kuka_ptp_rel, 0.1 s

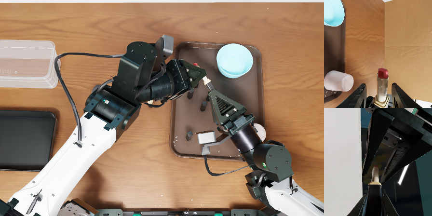R joints 27 66 9 75 -10 -95, 282 -79 285, 76 57 30, -32 -6 94, 14. L joints -32 80 66 -12 33 -64, 320 -42 304, 39 -84 -39, -3 -43 90, 25. Camera 26 42 908, 34 0 -94, 0 -100 0

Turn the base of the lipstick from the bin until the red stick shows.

R: PTP_REL {A1 -0.36, A2 -0.08, A3 0.13, A4 -0.33, A5 -0.79, A6 8.46}
R: GRIP(0.0)
L: GRIP(1.7)
